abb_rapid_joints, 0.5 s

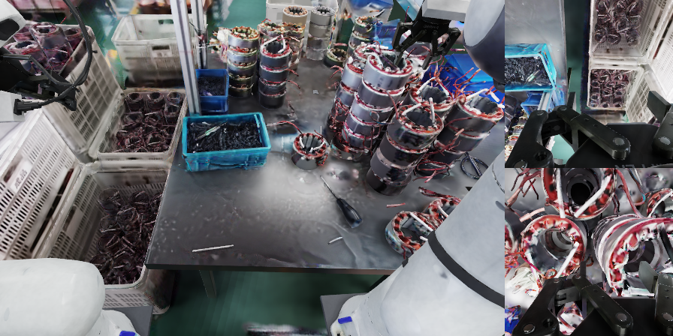R joints 34 6 -54 -101 5 104 -7, 551 -480 362, -2 0 -100, 27 96 -1, 68. L joints 1 -62 9 -161 5 126 3, 349 356 383, 45 -3 -89, -1 100 -4, 88. Camera -105 -1 719, 65 -6 -76, -6 -100 3
T_ROB_R: MoveAbsJ [33.6,6.1,-54.0,-101.5,5.2,104.4,-6.6], vmax, fine, tool0;
T_ROB_R: g_MoveTo 68.0;
T_ROB_L: MoveAbsJ [0.8,-62.1,9.2,-160.7,4.6,125.8,3.3], vmax, fine, tool0;
T_ROB_L: g_MoveTo 88.4;

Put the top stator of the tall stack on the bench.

T_ROB_R: MoveAbsJ [34.2,5.0,-53.8,-107.0,4.7,110.3,-6.9], vmax, fine, tool0;
T_ROB_R: g_MoveTo 59.2;
